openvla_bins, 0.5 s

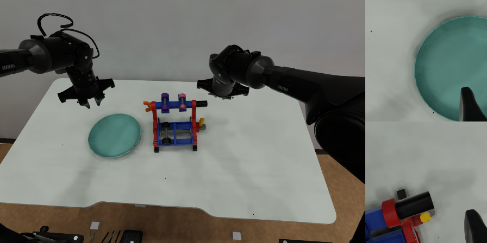R 120 -85 616, 11 18 98, 97 18 -15, 16. L -281 -59 599, -22 42 88, 85 -36 38, 23. Camera 658, 0 -58 -82

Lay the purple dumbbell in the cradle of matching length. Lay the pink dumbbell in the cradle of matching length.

171 128 127 122 143 141 38 128 128 128 128 128 128 59
